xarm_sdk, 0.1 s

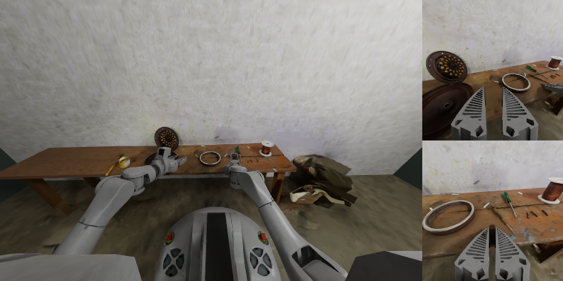R 500 -113 17, 81 -7 -58, -9 -100 -1, 15. L 464 212 125, 88 -26 -41, -29 -96 -1, 49. Base. Camera -126 22 594, 86 0 -50, 0 -100 -1
right.set_servo_cartesian([499.9, -112.8, 16.7, -179.1, -54.4, -5.8])
right.set_gripper_position(109)
left.set_servo_cartesian([463.6, 211.8, 124.6, -179.1, -66.1, -17.6])
left.set_gripper_position(350)
base.move(0.0, 0.0, 0.0)

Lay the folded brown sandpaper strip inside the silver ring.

right.set_servo_cartesian([497.2, -111.7, 19.2, -179.5, -53.7, -5.0])
right.set_gripper_position(79)
left.set_servo_cartesian([463.7, 211.7, 124.5, -179.3, -66.0, -17.5])
left.set_gripper_position(351)
base.move(-0.1, 0.0, 0.0)
